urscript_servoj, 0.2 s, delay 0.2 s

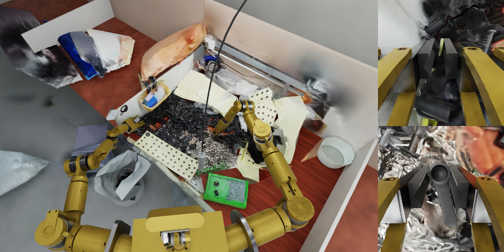R joints -6 81 -18 -1 120 76 -27, 643 -262 38, 10 24 -97, 53 -84 -15, 26. L joints 3 72 81 -33 -64 -19 -60, 845 243 24, 69 -36 -62, -68 -62 -39, 12. Camera -129 -39 1346, 55 -3 -83, -8 -100 -2
servoj([-0.1084, 1.4133, -0.3072, -0.0107, 2.1012, 1.3343, -0.4626]) # right
rq_move(183) # right
servoj([0.0549, 1.2599, 1.4191, -0.5806, -1.1177, -0.3329, -1.0463]) # left
rq_move(221) # left

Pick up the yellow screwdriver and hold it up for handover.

rq_move(255) # right
servoj([0.0549, 1.2791, 1.5064, -0.5573, -1.1664, -0.3617, -1.3693]) # left
rq_move(224) # left
